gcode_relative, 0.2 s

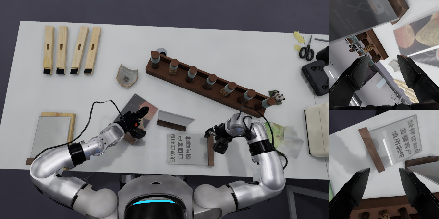R 187 -221 115, -22 20 -95, 41 91 10, 55. L 298 47 127, 57 -52 -64, -23 64 -73, 55. Camera 155 2 849, 20 -5 -98, -2 -100 5

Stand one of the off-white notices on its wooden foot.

T1 G91 G1 X-10.0 Y-5.5 Z-3.7 A-3.3 B-1.9 C6.9 S55.9
T2 G91 G1 X0.0 Y0.0 Z0.0 A0.0 B0.0 C0.0 S56.0
